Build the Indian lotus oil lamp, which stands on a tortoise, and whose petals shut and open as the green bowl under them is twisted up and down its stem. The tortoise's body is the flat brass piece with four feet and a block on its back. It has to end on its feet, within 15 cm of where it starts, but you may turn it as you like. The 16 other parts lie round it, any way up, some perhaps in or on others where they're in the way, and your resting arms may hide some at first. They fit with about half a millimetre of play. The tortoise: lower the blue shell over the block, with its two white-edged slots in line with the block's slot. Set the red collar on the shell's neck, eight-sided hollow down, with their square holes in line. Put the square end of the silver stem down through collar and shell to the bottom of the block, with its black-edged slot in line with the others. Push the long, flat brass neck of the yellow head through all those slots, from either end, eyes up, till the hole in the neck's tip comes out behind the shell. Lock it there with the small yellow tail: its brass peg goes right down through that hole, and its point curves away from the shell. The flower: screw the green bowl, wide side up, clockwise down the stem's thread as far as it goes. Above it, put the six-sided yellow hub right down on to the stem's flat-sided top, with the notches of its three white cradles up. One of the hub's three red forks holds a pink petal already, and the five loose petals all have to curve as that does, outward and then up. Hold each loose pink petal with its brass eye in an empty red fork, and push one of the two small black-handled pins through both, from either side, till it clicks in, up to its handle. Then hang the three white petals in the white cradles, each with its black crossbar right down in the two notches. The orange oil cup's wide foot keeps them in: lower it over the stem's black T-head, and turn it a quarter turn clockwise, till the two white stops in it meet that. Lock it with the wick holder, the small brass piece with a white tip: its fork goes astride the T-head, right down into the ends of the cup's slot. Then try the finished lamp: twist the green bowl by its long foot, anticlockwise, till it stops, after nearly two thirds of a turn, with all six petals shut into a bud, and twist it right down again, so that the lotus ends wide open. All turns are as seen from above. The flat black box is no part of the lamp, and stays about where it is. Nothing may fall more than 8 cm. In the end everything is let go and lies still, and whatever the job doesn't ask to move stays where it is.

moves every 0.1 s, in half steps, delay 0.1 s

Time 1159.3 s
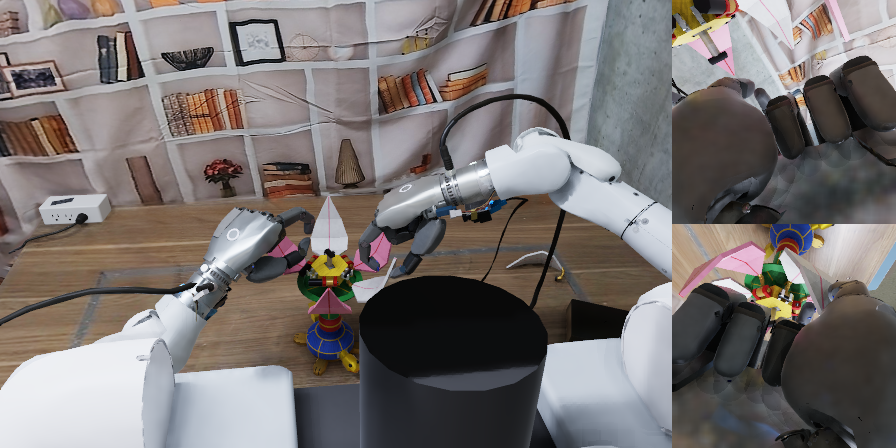C536 R522643416481596480585506447020e622611356 L493635431569542558502418558004e422640305

R507462509
R511456513
R511446515
R511442515
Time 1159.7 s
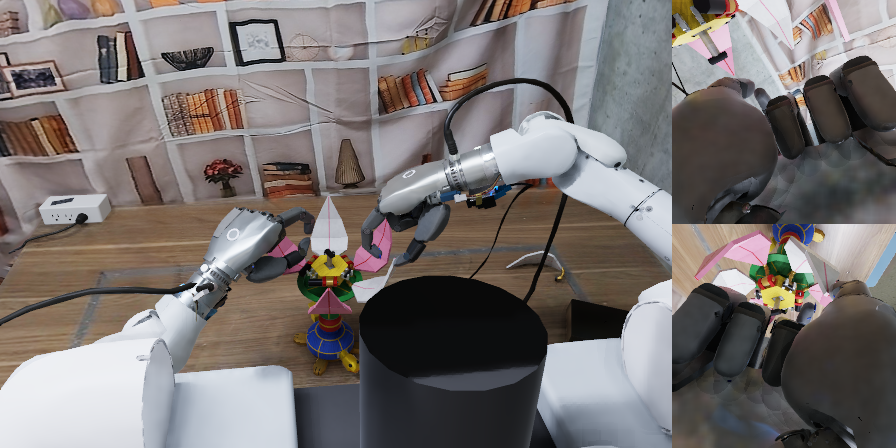C536 R523636417481596480585506447021e622608358 L493635431569542558502418558004e422640305

R509462511
R503484508
R502498502
hold
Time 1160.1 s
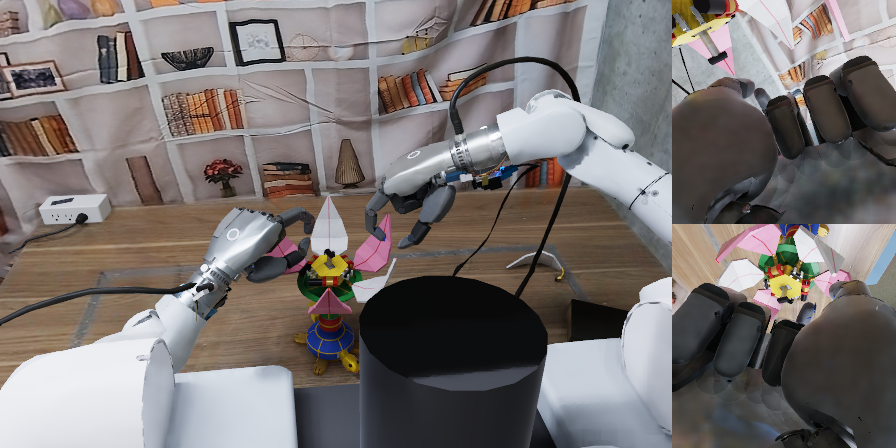C536 R524630419481596481585506447021e623606358 L493635431569542558502418558004e422640305

hold
R524510517502512504500
R547524529501522508500
R554532527499524508500
R552530527499524510500
R557532532499526510500
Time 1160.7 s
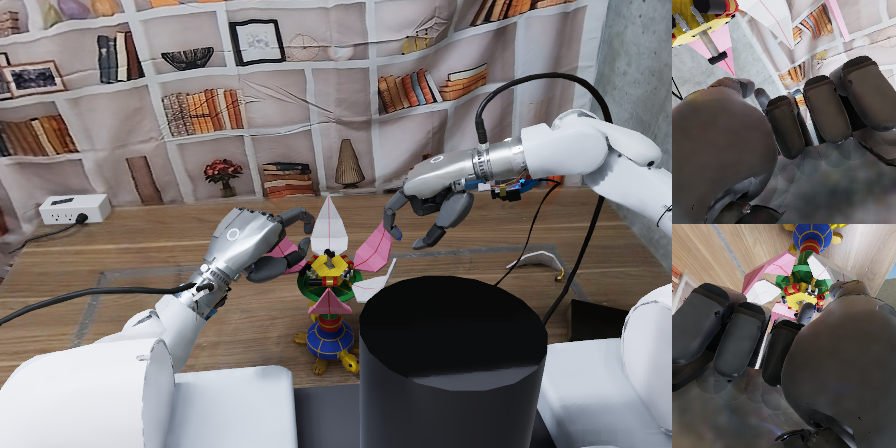C536 R532634424473595484576511436021e628606351 L493635431569542558502418558004e422640305

R551528529499522508500
R549528529501524506500
R555528532501526508500
R550526523501522506500
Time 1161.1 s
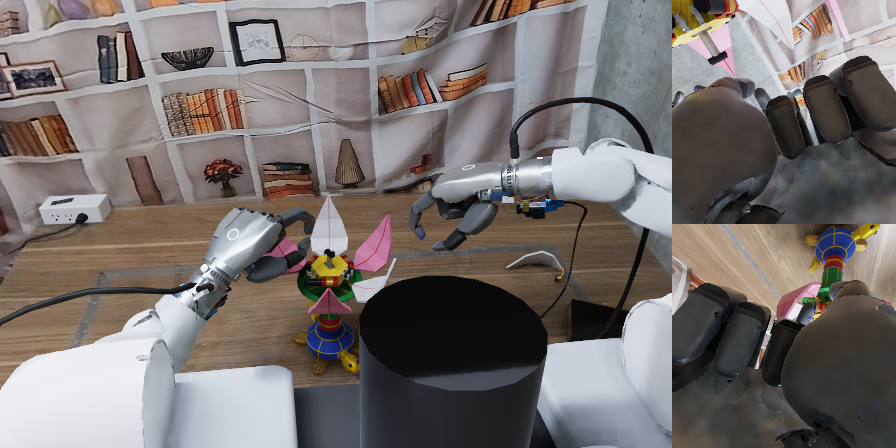C536 R542640430465593491563516424021e632606342 L493635431569542558502418558004e422640305

R550528525501524506500
R553528531503528508500
R546526525501522506500e504518464
R550526525502522504500e500524464
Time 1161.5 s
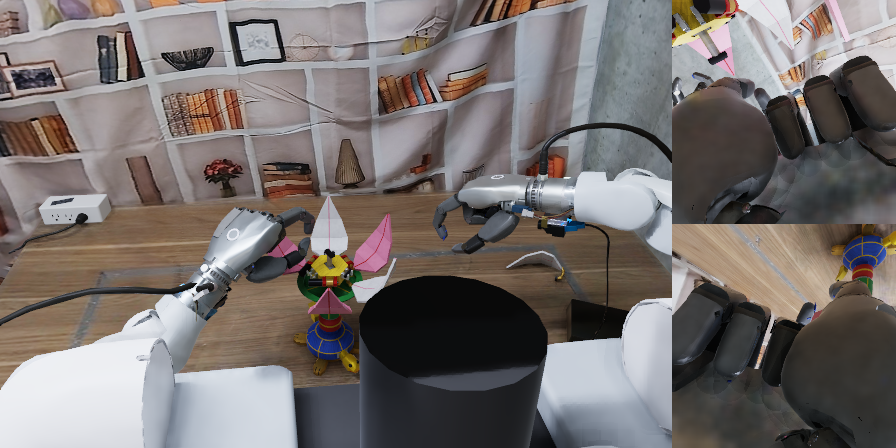C536 R552645436459591499548521415021e635606334 L493635431569542558502418558004e422640305

R553526531505528507500
R546522527504524504500
R544524523504524504500
R549522531506528505500
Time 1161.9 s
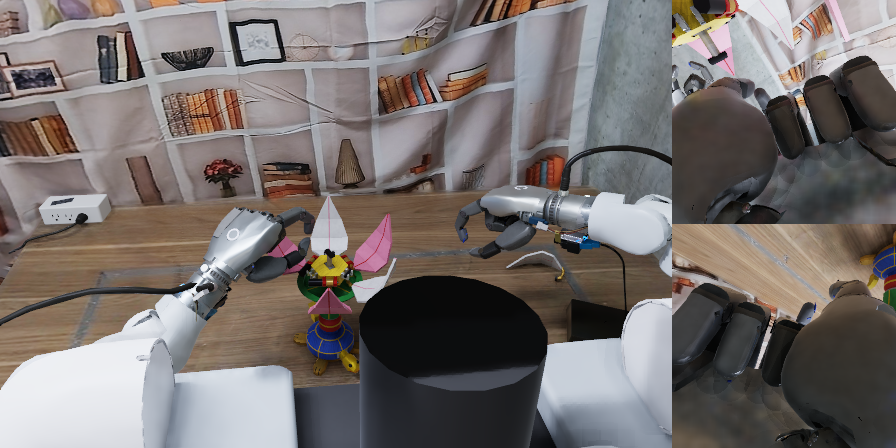C536 R562650442457590509532524408021e635610328 L493635431569542558502418558004e422640305

R542524522504522504500
R542522522506522503500
R551526529506526503500
R542524522504522502500
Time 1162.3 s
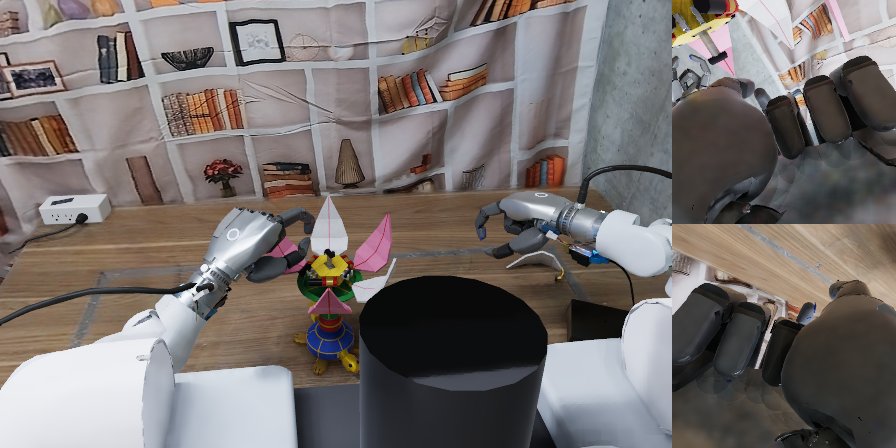C536 R572655448457588520515529405021e634613322 L493635431569542558502418558004e422640305

R542524522506522501500
R551528529508528501500
R538524522504522500500
R536524522504522498500
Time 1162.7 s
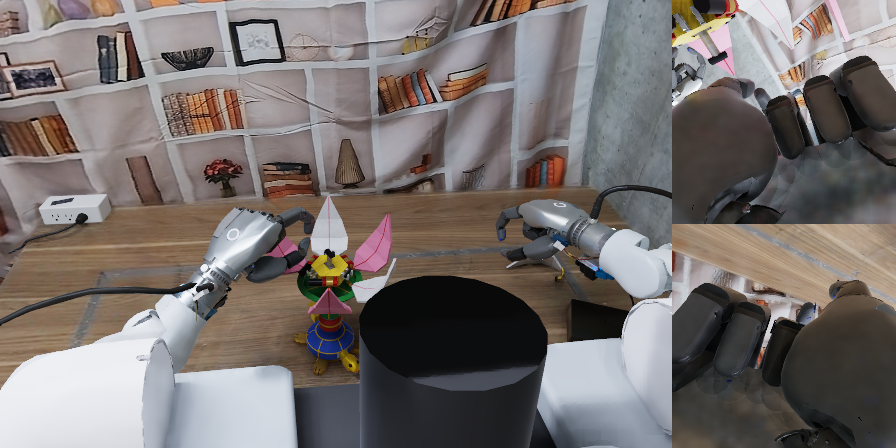C536 R582661454462587531497533406021e632618318 L493635431569542558502418558004e422640305

R543526530508526499500
R534526522506522501500
R536526524504522496500
R547526533507526495500
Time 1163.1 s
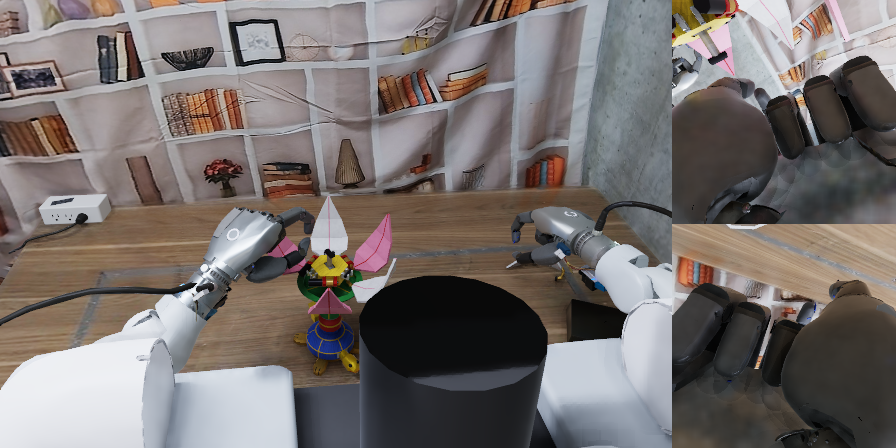C536 R590665459469586541482537409021e628623317 L493635431569542558502418558004e422640305

R536522526506520497500
R538526524505520494500
R547526533507526493500
R537522528507522495500
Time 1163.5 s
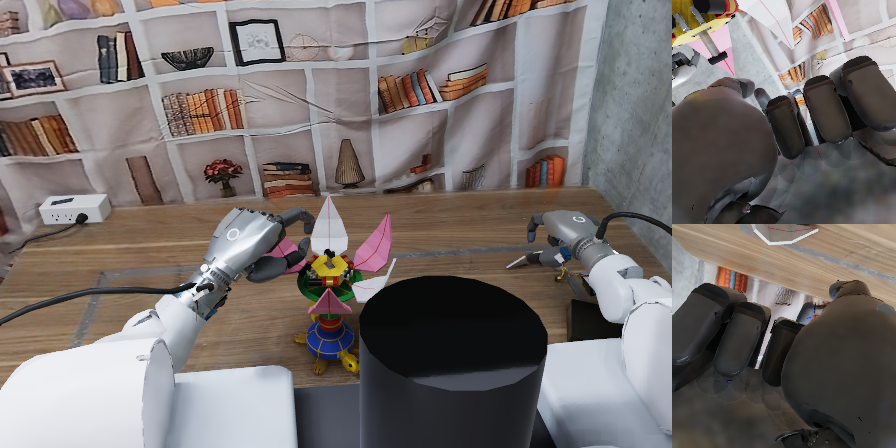C536 R600670465481585550469543415022e624628318 L493635431569542558502418558004e422640305

R536524526505520494500
R541524528505522490500
R537524528505520490500
R528520523505514494500
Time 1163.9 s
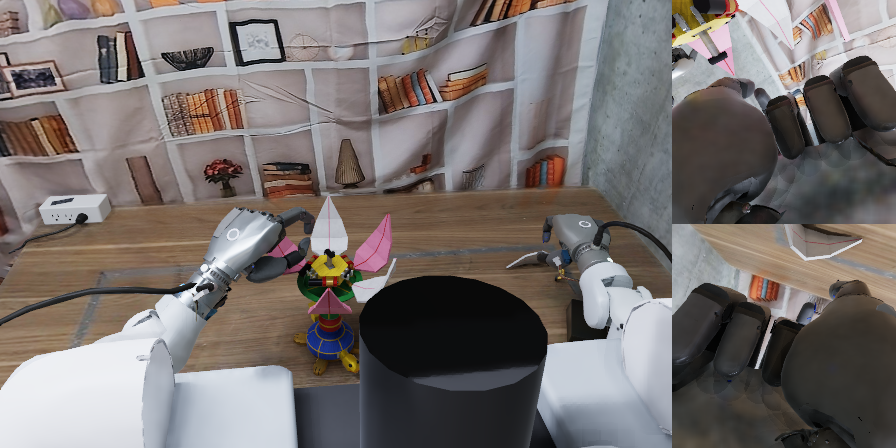C536 R609675470494583555459549423022e619632322 L493635431569542558502418558004e422640305

R526514519503512494500
R525510515503510494500
R517506512502508496500
R513508509502506496500
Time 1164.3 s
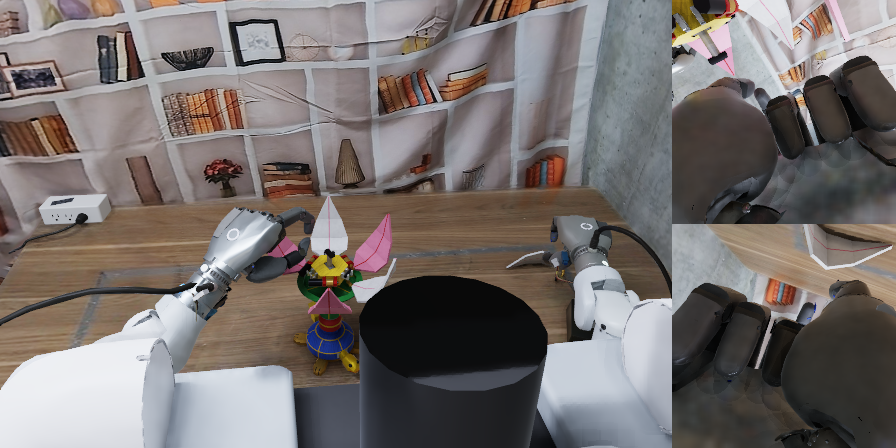C536 R614677474502582557455552428022e615635326 L493635431569542558502418558004e422640305

R511506509502506498500
R511506507500506498500
R511504507500504496500
R511504509502504496500
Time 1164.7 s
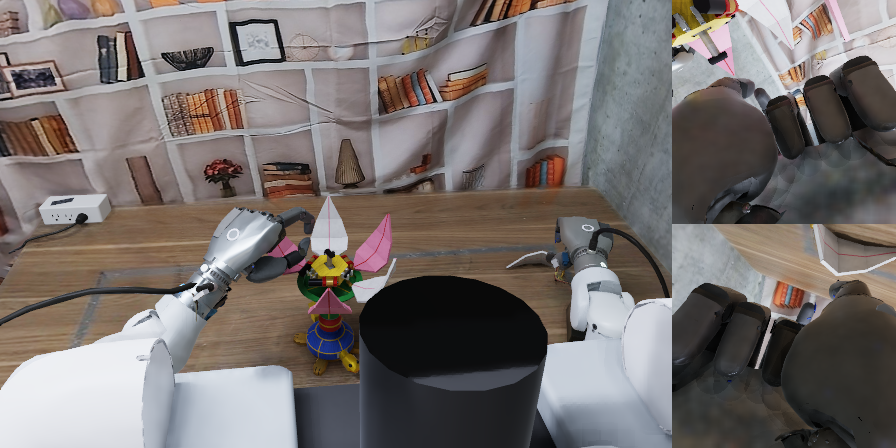C536 R617678475507581558453554430022e613636328 L493635431569542558502418558004e422640305

R507504507
hold
hold
hold
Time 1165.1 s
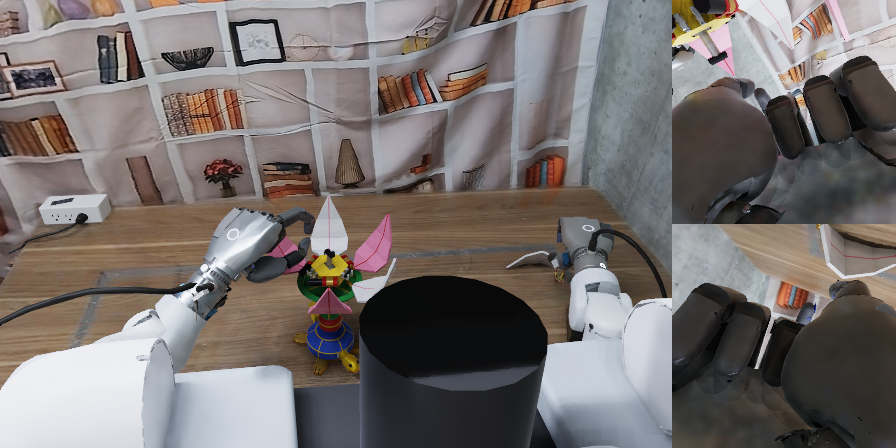C536 R618679476508581559453555431022e612636329 L493635431569542558502418558004e422640305

hold
R499520514
R499540528
R499546528
R504540522498498502500
R504528517
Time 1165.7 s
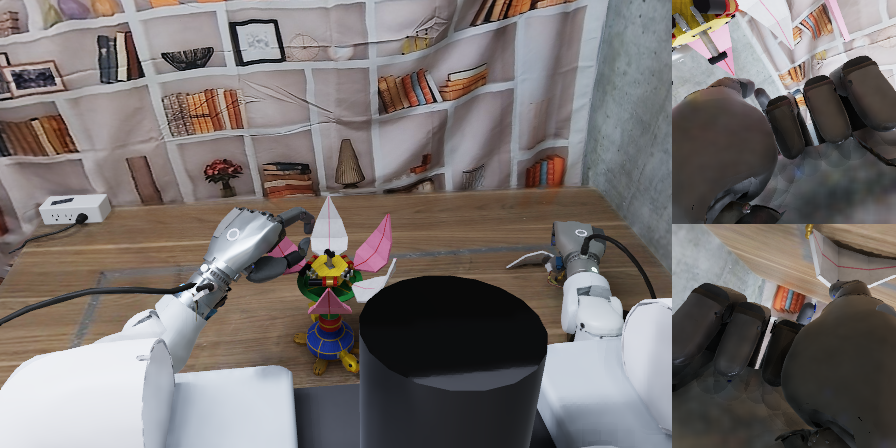C536 R618685481508580559453555431022e609637335 L493635431569542558502418558004e422640305

R505520513
R501516512
R501514510
R503514510
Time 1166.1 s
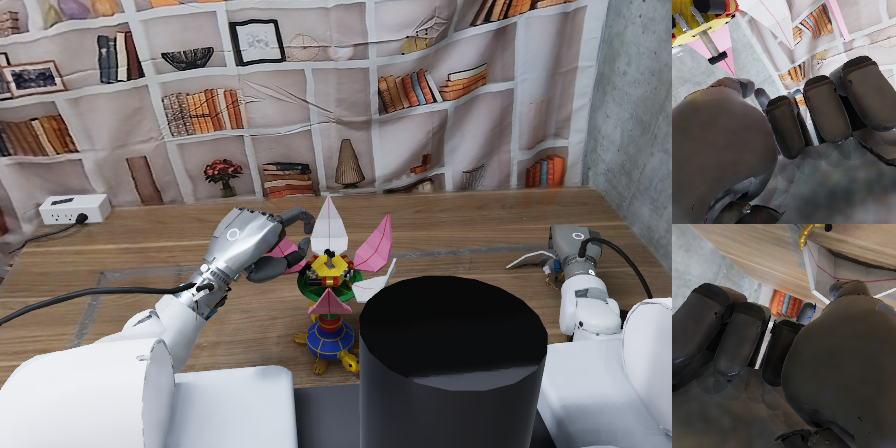C536 R618689483507581559453555431022e606637339 L493635431569542558502418558004e422640305

R501514512
R499510508500500500477
R500504502500500500477
hold
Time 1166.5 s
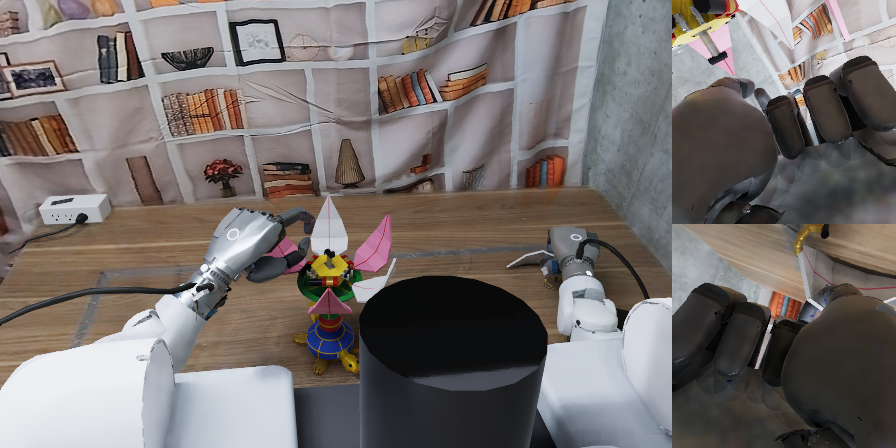C536 R618691485508581559453555431002e605636342 L493635431569542558502418558004e422640305

hold
hold
hold
R506494499
R510490499
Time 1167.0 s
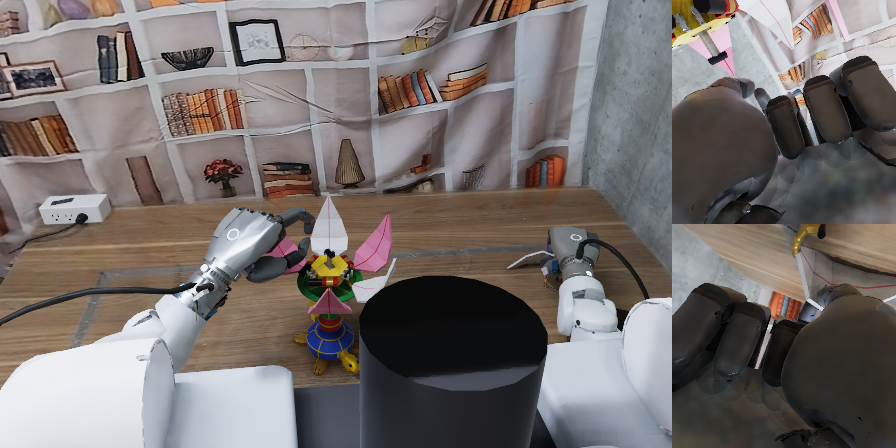C536 R618691485507581559453555431001e605636341 L493635431569542558502418558004e422640305

R510478499
R506470501
R496462502
R490460501
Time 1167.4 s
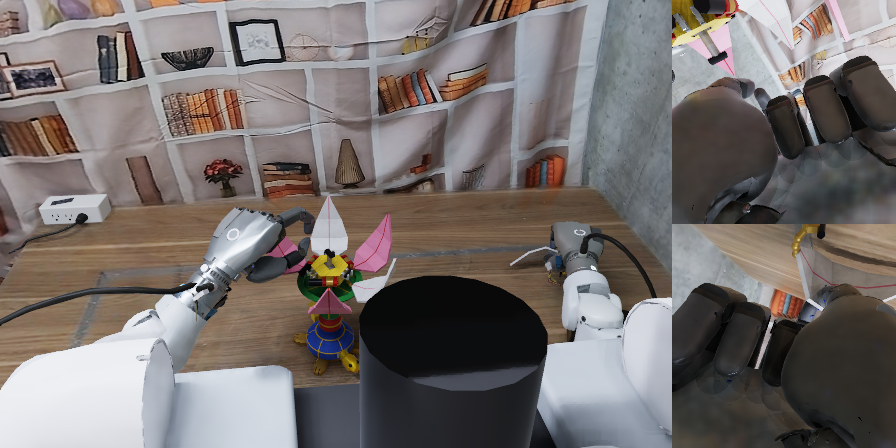C536 R619688485507581558453554430001e607636340 L493635431569542558502418558004e422640305

R492474501
R498488500
R504498498
R504498500
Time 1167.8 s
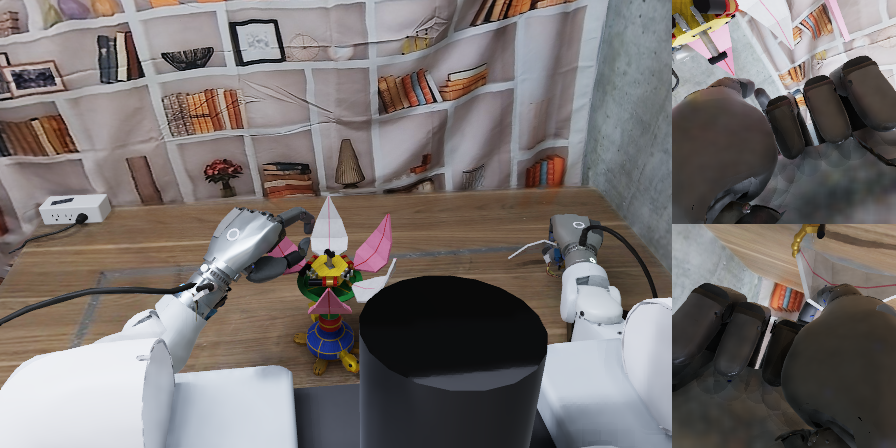C536 R618684485507581558453554430001e608636339 L493635431569542558502418558004e422640305

R504496500
R504498500
R504498500
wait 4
R486474495500498504500 L492492475509500507520
R471448489499498508500 L487484448519500514520
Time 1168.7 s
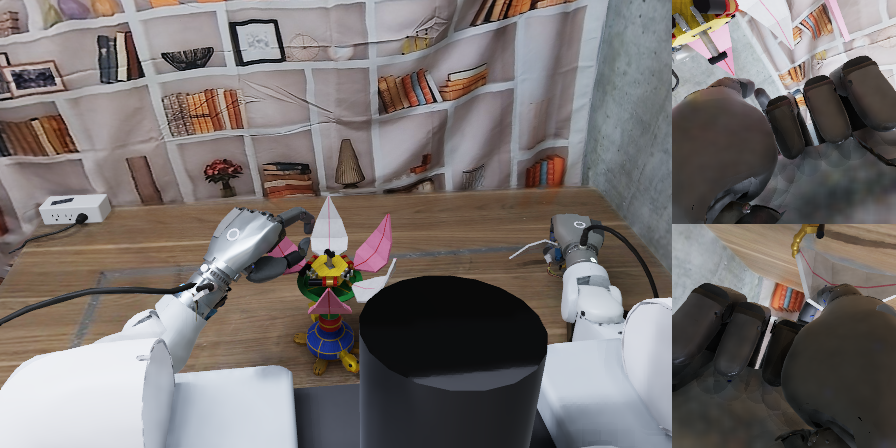C536 R618683485507581558453554430001e609635338 L493635430569542559502418557009e422640304

R461430488501496510500 L485482434521500514509
R471456493501496506500 L488492459511500509500
R473460491501496506500 L489494465511500511500
R463454484499494510500 L488486461518500516500
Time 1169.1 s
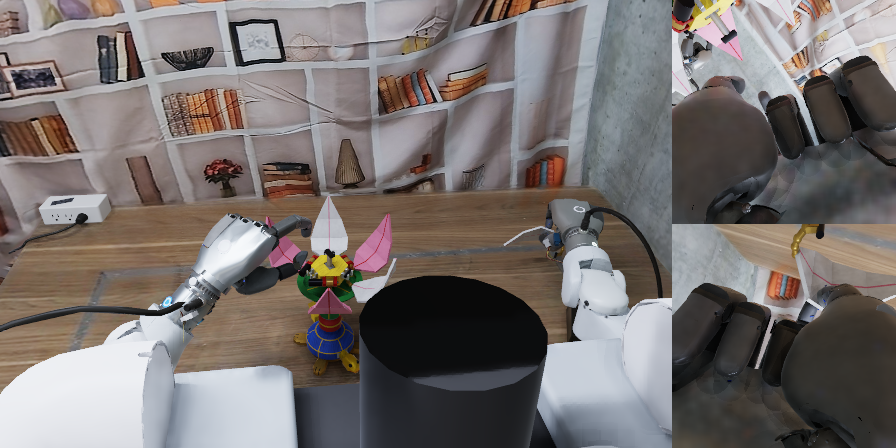C536 R613673483502581558452552429001e612635334 L491632420566541563510412547021e419638296

R453438483501492510500 L487480452520500516500
R471458491501496506500 L489490471511500509500
R469462489499496506500 L489490473511500511500
R462456482497494510500 L487486467516500518500
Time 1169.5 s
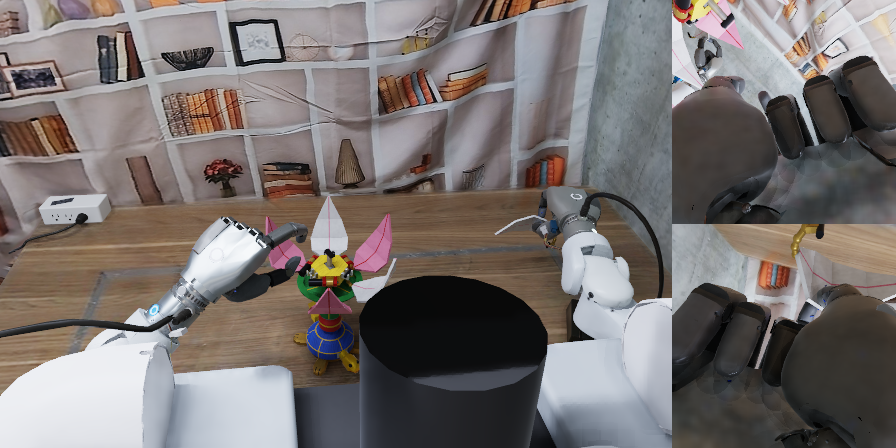C536 R606665481496581558452549428001e614634331 L489629414563539567517409537021e416635291

R449440483499490512500 L486480460518500518500
R469460491501494506500 L490488475511500511500
R469462489501494506500 L490490477511500513500
R460460482497492510500 L487486471514498518500
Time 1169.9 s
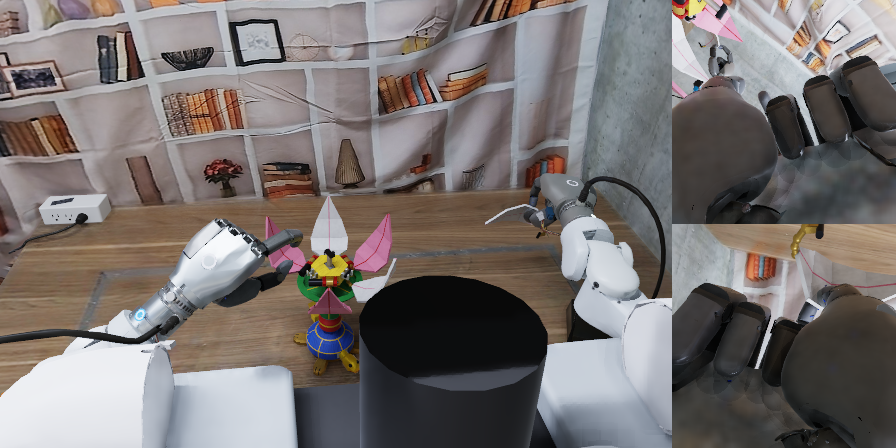C536 R599656478488582556452545424001e617633329 L487626407559538571527408527021e413631286

R450444481499490510500 L485480466516498520500
R469460489499494506500 L490490477511500513500
R467464487499494506500 L490490479511500513500
R457458484497492510500 L488486477512500519500
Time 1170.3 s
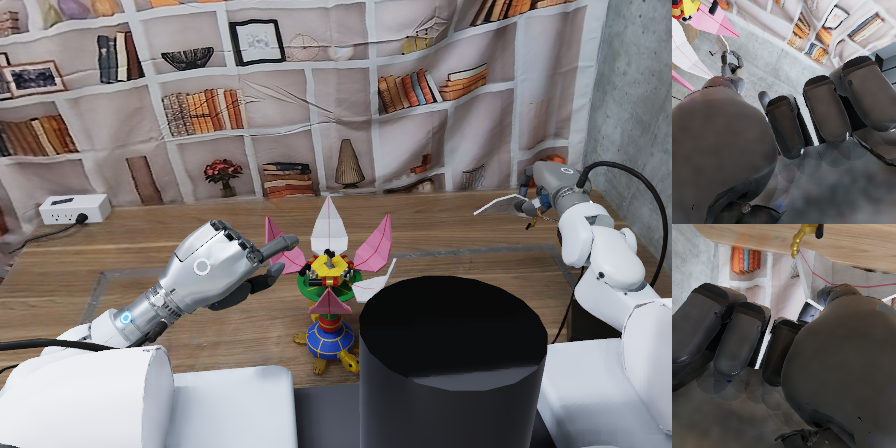C536 R591648475480582554454541421001e618632328 L484623402554537575537409518021e410627281

R446446480499488510500 L487480473516500522500
R469462489499492506500 L490488481511500513500
R469464489499492506500 L490490483509500513500
R457458484497490508500 L488486481512500519500
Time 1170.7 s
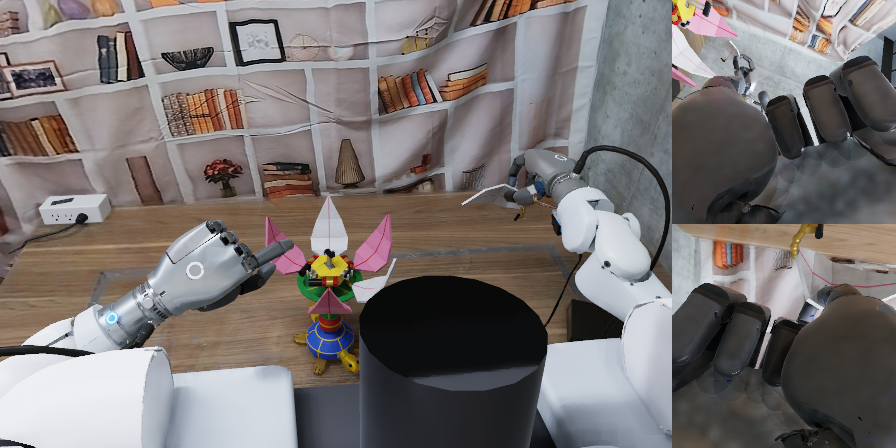C536 R584640472472581551456537418001e619631328 L482621398550537579548413511021e408623277

R445444482497488508500 L486480478514498523500
R465458490499492506500 L491488485509498515500
R463460488499492506500 L491488487509500515500
R454458481497488508500 L487486485512500521500
